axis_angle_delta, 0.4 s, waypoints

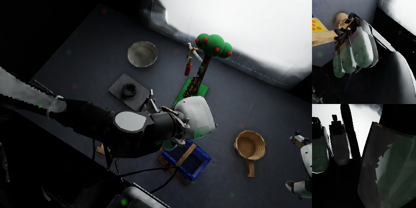R 421 -273 185, 10 39 -91, -92 -33 -24, 95, tips 29 132 73, 30 10 82, 22 75 8, 38 73 -4, 53 71 -16. L 331 14 196, -23 -25 -94, 83 -56 -5, 83, tips 22 -126 81, 23 -19 85, 19 -74 16, 36 -73 4, 52 -73 -8. Camera 186 16 740, 32 19 -93, 51 -86 0

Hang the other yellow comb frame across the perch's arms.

right position: 0.2 -0.1 0.1; rotation: 0.58 -0.81 0.09 0.2
left position: 0.4 9.1 -2.7; rotation: -0.63 -0.12 -0.76 6.5; gripper: 6.6; thumb: 0.0 0.0 0.0
